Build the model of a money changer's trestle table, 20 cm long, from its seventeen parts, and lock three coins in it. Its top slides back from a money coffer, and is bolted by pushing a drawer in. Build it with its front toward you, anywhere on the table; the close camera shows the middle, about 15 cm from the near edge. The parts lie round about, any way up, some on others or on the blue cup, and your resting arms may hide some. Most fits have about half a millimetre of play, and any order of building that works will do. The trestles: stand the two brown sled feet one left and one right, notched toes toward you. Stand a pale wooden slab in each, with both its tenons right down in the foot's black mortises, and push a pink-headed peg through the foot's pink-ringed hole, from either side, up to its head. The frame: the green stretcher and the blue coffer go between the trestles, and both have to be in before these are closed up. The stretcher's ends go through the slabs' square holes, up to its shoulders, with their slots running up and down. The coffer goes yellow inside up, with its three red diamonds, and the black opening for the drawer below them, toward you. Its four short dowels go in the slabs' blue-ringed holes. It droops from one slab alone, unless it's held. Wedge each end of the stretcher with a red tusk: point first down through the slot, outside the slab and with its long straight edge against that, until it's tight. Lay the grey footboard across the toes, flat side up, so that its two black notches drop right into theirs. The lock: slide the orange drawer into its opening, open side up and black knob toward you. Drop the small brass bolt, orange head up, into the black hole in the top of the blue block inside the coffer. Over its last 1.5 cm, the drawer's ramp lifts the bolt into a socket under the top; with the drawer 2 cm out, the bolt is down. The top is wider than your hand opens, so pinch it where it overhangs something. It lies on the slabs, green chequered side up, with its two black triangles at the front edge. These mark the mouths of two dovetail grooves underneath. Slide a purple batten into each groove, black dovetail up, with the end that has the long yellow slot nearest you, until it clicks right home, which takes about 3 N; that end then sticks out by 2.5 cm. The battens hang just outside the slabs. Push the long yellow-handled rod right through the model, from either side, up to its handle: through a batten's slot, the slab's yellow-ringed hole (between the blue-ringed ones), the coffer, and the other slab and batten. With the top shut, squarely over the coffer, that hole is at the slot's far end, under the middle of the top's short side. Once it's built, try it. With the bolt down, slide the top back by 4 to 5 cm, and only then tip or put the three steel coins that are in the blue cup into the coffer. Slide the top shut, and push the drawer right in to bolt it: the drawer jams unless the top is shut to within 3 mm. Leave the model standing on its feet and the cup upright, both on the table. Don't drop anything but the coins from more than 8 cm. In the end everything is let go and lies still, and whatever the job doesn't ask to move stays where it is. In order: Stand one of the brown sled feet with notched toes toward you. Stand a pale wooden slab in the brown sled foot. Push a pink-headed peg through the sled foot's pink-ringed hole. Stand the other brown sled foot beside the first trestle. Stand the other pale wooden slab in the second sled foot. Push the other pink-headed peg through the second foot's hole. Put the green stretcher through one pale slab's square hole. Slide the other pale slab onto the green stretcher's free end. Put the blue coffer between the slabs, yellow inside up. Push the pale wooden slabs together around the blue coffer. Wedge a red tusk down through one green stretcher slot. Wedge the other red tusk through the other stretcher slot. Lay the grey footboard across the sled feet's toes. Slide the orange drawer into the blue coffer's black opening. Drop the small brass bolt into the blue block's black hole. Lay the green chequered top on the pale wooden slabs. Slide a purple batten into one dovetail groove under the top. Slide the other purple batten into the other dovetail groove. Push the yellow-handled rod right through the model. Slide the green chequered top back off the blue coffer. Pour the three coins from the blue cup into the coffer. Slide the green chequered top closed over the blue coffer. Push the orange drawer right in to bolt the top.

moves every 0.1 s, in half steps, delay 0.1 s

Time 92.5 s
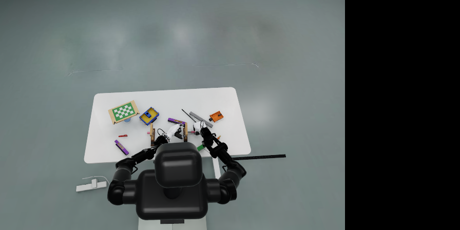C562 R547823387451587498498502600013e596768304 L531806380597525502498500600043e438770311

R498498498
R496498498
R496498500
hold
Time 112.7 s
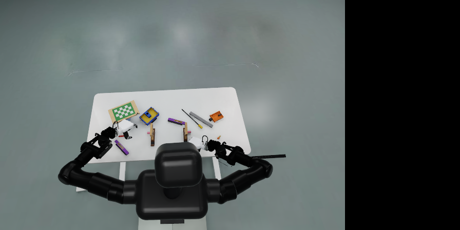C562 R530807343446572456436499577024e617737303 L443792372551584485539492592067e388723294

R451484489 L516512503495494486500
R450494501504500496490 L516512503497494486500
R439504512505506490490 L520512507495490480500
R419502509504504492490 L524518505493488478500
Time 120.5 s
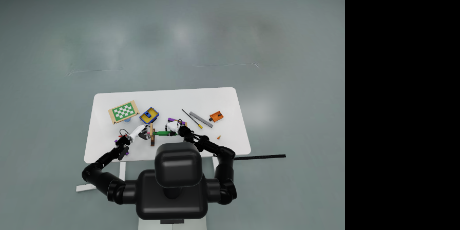C562 R496811380431570480476504597023e582757324 L471806379597525500500500600042e400752300

hold
hold
hold
R496498502
R492500502
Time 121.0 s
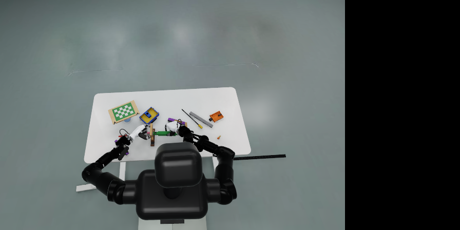C562 R495811380432570481476504597023e581757324 L471806379597525500500500600042e400752300

R486500501
R484500501
R480498501
R476498497
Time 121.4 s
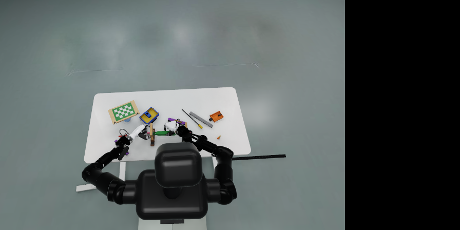C562 R494812381432571482477504597023e579758325 L471806379597525501499500600042e400752300

R472496494
R474496494
R476494493
R476494493 L504500498
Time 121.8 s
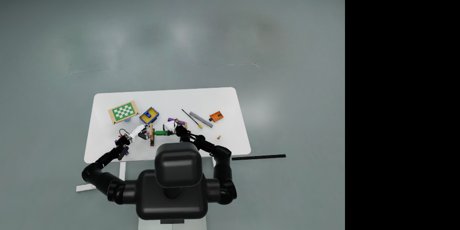C562 R491812381432571482478504597023e576758326 L471806379597525501499500600042e400752300

R476496495
R482498495
R482496495e493490510
R482496493e493488510
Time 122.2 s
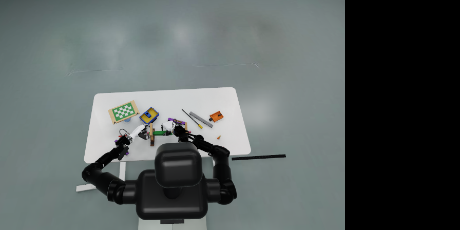C562 R488811381432571481477504597023e574758326 L471806379597525500500500600042e400752300

R488496495
R492498496
R494498496
R494498496
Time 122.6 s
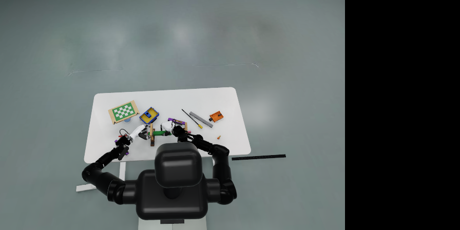C562 R487811381432571481477503597023e574756327 L471806379597525500500500600042e400752300

R494498498
R494498498
R494498498
R496498496
R496498496
R496498498
R496498498
R496498498
R496498498
R496498498
R496498498
R498498498
R498498498
R500498500
R502500502
R500500500500498500528
R500500500500500500528
R502500500500500500517
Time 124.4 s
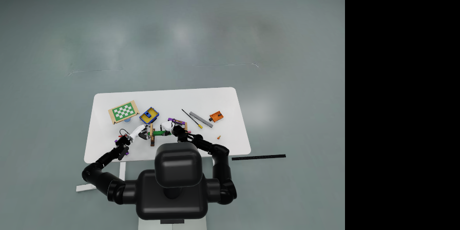C562 R486811380431570480475503597037e574756327 L471806379597525500500500600042e400752300

R508502504500502498505
R508504504
R508504504
R510504505
R510504505
R510504505
R510504505
R510504505
